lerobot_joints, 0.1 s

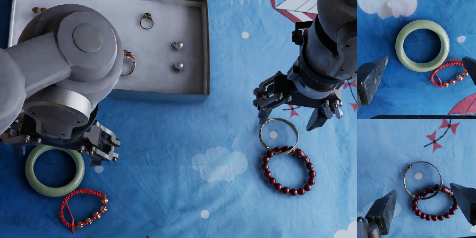R joints 17 51 -69 87 167 -28 78, 454 -175 51, -11 -7 -99, -17 -98 9, 71. L joints -8 -46 60 -103 -148 41 -75, 401 159 56, 0 0 -100, -18 -98 0, 88. Camera 154 189 863, 34 -23 -91, -7 -97 21
{"right_j1.pos": 17.2, "right_j2.pos": 51.2, "right_j3.pos": -69.5, "right_j4.pos": 86.9, "right_j5.pos": 166.5, "right_j6.pos": -28.2, "right_j7.pos": 77.7, "right_grip.pos": 81, "left_j1.pos": -7.7, "left_j2.pos": -45.6, "left_j3.pos": 59.6, "left_j4.pos": -103.2, "left_j5.pos": -148.5, "left_j6.pos": 41.3, "left_j7.pos": -74.7, "left_grip.pos": 100}

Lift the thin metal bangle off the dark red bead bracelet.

{"right_j1.pos": 16.6, "right_j2.pos": 54.1, "right_j3.pos": -70.9, "right_j4.pos": 86.4, "right_j5.pos": 164.9, "right_j6.pos": -24.7, "right_j7.pos": 80.0, "right_grip.pos": 82, "left_j1.pos": -7.7, "left_j2.pos": -45.6, "left_j3.pos": 59.6, "left_j4.pos": -103.2, "left_j5.pos": -148.5, "left_j6.pos": 41.3, "left_j7.pos": -74.7, "left_grip.pos": 100}
